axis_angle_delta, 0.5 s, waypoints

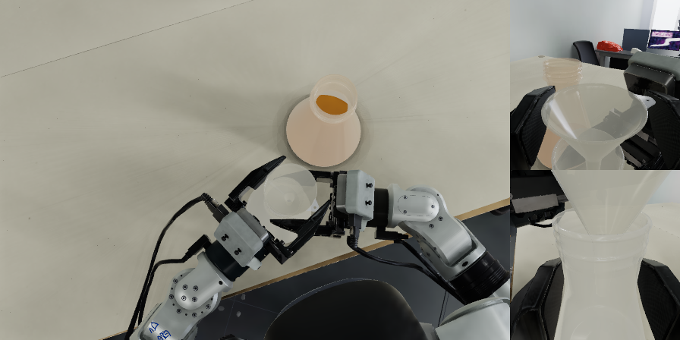R 225 -33 96, 44 90 -1, 90 -44 -1, 47. L 224 -53 161, 35 -93 14, -94 -35 0, 68. Camera 93 55 933, 21 -9 -97, -37 -93 0

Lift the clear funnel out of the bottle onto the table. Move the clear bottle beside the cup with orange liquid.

right position: 0.0 0.0 0.0; rotation: 0.13 -0.99 -0.10 0.1; gripper: 3.8
left position: 1.8 0.7 6.9; rotation: 0.93 0.30 0.22 5.7; gripper: 5.0
